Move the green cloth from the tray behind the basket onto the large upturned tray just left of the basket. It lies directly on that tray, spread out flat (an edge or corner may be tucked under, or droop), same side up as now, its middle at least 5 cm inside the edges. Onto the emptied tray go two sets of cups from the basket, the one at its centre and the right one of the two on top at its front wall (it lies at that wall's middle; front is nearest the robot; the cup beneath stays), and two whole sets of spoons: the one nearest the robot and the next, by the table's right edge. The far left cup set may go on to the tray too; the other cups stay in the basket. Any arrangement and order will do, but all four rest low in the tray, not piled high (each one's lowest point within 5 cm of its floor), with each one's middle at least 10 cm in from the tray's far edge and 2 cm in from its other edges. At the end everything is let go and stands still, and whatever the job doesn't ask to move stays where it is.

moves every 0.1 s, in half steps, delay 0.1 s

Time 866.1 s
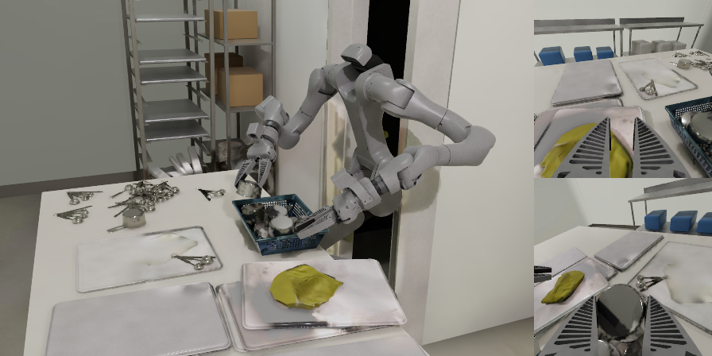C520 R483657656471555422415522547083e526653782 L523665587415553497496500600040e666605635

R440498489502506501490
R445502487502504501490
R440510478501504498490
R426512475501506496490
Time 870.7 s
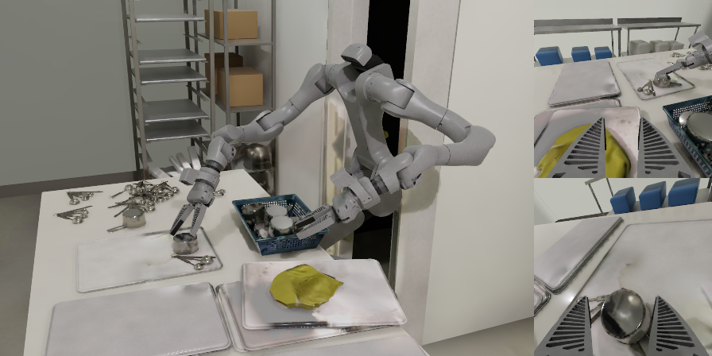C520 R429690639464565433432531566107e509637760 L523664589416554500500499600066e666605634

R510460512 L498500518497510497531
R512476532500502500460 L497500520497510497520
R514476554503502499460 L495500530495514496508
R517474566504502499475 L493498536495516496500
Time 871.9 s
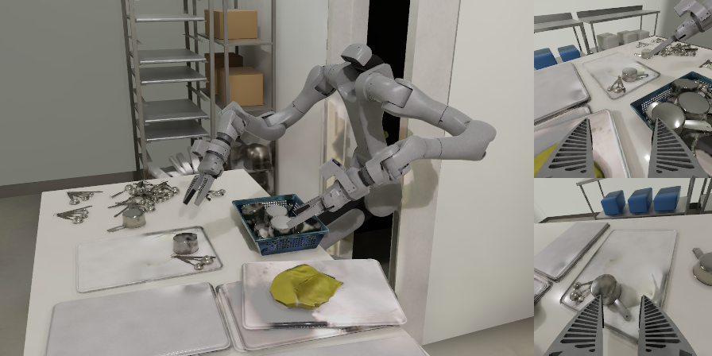C520 R435676670460569440434524571063e512643779 L519663608422559520528505596105e662598628

R512506549502502501500e501498556 L497500520497510497500
R508502565504504501500 L496500528497514497500
R513506575506504500500 L494500534495516496500
R513508547 L497502520497510497500
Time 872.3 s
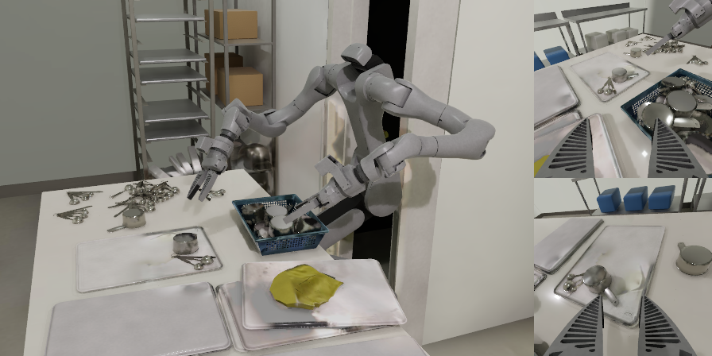C520 R436676681458570443435521573063e512643789 L518663614425561526536506593105e660597625

R515510548502502501500e508490560 L496502522497510497500
R517508564504502501500e511486576 L495500530497514497500
R517510576506504500500 L495500537497516497500
R510506548 L496502524497510497500
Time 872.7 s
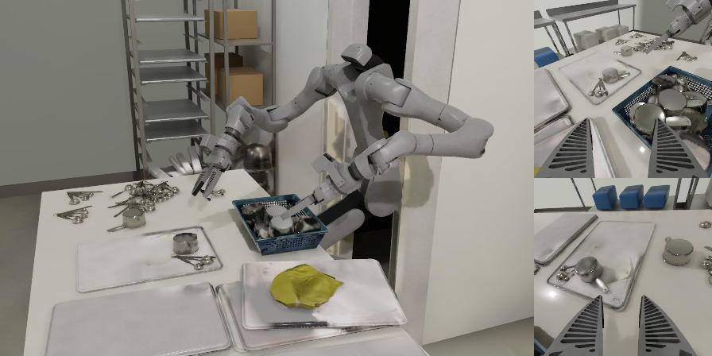C520 R439678693456572446436517575063e515641800 L517663619428563531544507589105e657595623

R513508547503502499500 L497504526497510497500
R516506561502502501500e522482568 L497506533497514497500
R521512571504504501500e527476578 L496506539498516495500
R515510548 L496502524497510497500
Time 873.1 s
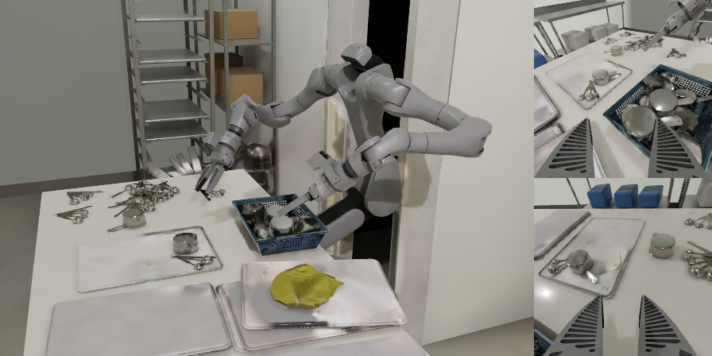C520 R440678704454573449437514576063e518639810 L516663626432564536552507585105e655593620

R515510546503502499500 L496504524497510497500
R517508557503502499500 L495506532497514497500
R523516570504502499500 L494506540495516496500
R522516546 L496502524496512499500
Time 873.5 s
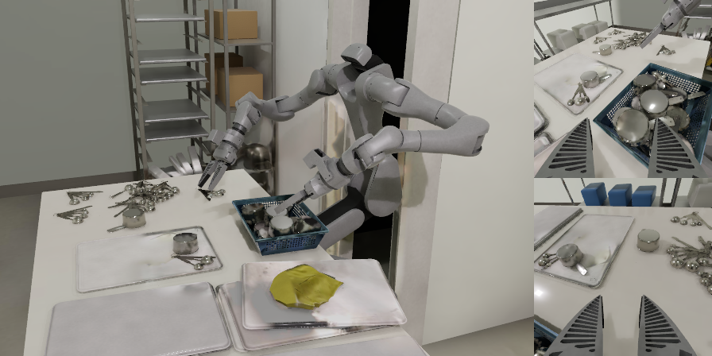C520 R442679716452573452439511578063e523635820 L515664632437566540559508580105e651592617

R519518547503502497500 L495504526497512497500
R514512560504502499500 L493504531497514497500
R522518570504502499500 L492506540497516497500
R520520545 L496504524497510497500
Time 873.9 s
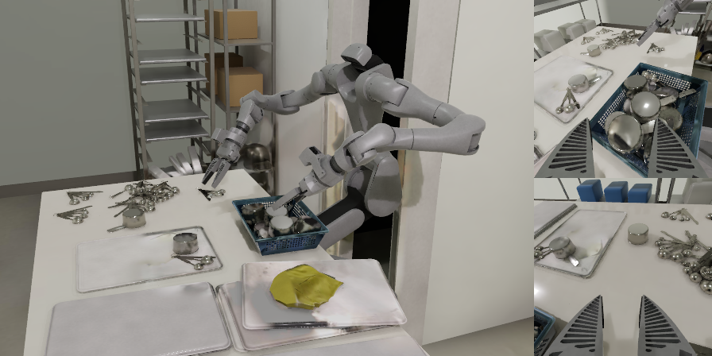C520 R443680725451574454440509579063e528631829 L515664637441568544565508575105e647590615

R523526547504502499500 L493506525497510497500
R517518559504502501500 L493510536497514497500
R526530569505502498500 L493510542497516497500
R527530544506500496500e542508513 L493504525496510499500
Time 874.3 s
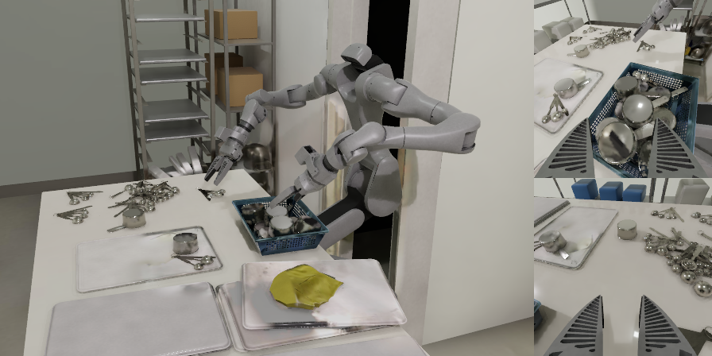C520 R444682737449574457441506580063e536626837 L514666644447570547572508569105e642588612

R529532543505500498500e546516508 L492504527496510499500
R521522554502502501500 L491508537497512497500e469500487
R529534561503502497500 L491508542497514497500e462500486
R529532543504502495500 L489500524496510499500
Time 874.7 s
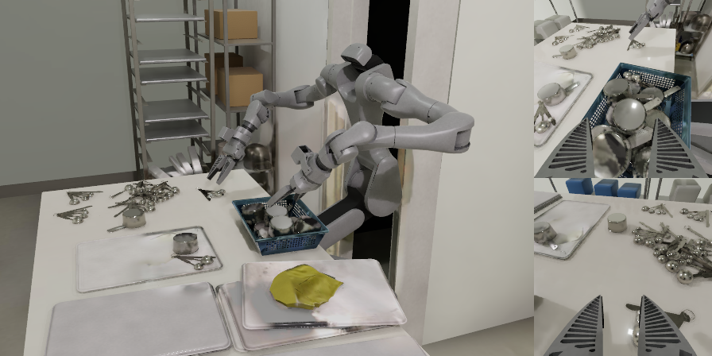C520 R446685748447575460442502582063e545628839 L513668651452572551577507563105e636587610

R524522534 L493504521496510499500
R516514533503500499500 L494506521498508499500
R517518530 L494504521500508500500
R515514523 L496502518501506498500
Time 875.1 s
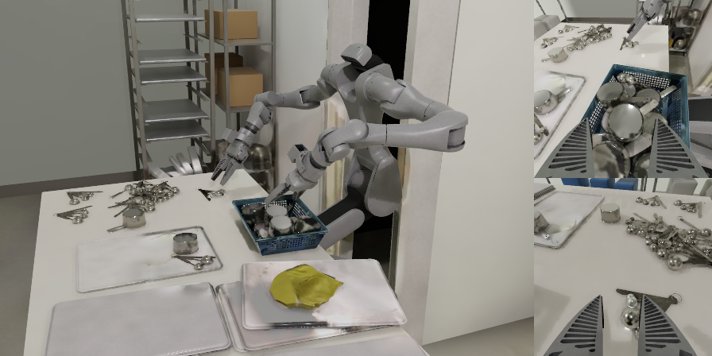C520 R449689758447576463443501582063e553628841 L512669656457574552582508556105e631586608

R512510519500500500500 L495500513498504499500e487510495
R512508515 L495502509e491516497
R509506510 L490492503497502501500
R505504508500500500500 L495500502
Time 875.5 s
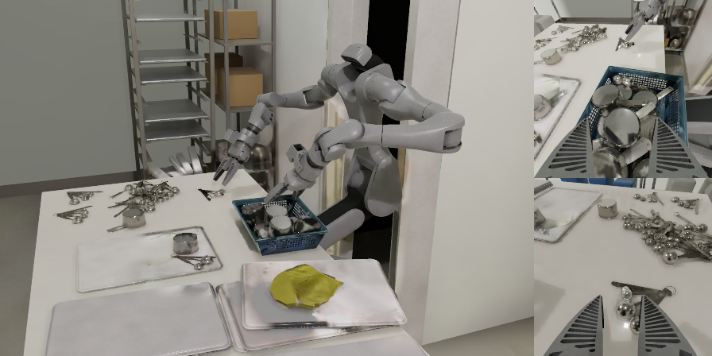C520 R451691762447576463443500582063e557628842 L511669659459574553584507554105e628586607

R505502508 L498504506500504500500
R504500506 L498502506e494514498
R504502506500500500500 L498500506e494518498
R504500506 L492494499497500501500
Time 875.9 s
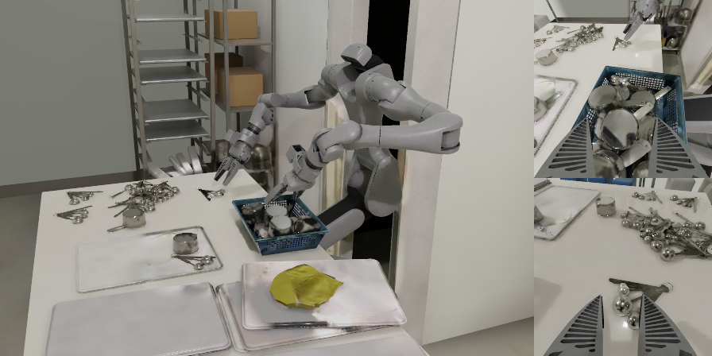C520 R451692764447577464444500583063e559628842 L511670661461574555585507552105e627587606

hold
R503498497
R501498496
R501498496
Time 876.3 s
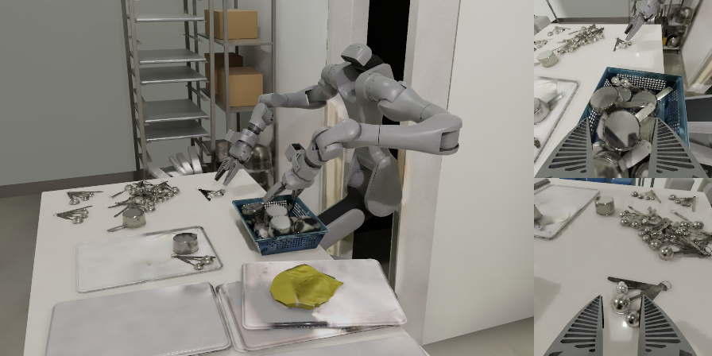C520 R452692765447577464444499583063e560628843 L510670661460574554585508552105e627587606

hold
hold
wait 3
R495518496 L494524506
R490536492 L488550510
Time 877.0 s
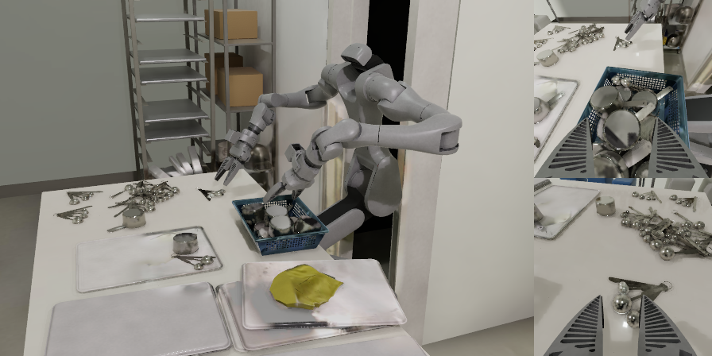C520 R452692764447577464444500583063e560628843 L511670661461575554585508552105e627587606

R488544491 L485550512
R481538493 L486542510
R485532495 L487534508e479516494
R488524498 L489530507e485524495
